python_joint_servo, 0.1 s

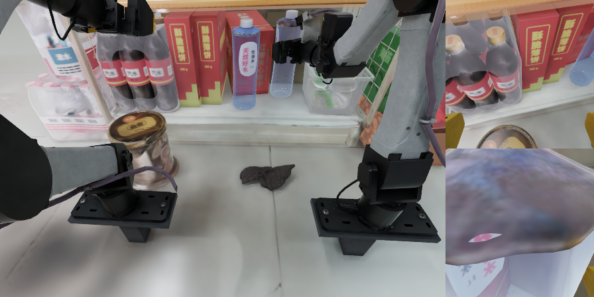R joints 7 106 48 51 -19 -3, 496 -140 166, 90 43 -11, 43 -90 0, 93. L joints 14 41 58 -51 23 14, 235 246 295, 85 -18 -50, -21 -98 0, 93. Camera -264 5 410, 74 8 -67, 8 -100 -4
right.servo_j([0.115, 1.854, 0.846, 0.889, -0.326, -0.048])
right.gripper.move(0.093)
left.servo_j([0.252, 0.714, 1.016, -0.882, 0.397, 0.246])
left.gripper.move(0.093)

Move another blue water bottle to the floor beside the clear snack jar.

right.servo_j([0.135, 1.862, 0.845, 0.886, -0.293, -0.032])
right.gripper.move(0.094)
left.gripper.move(0.094)
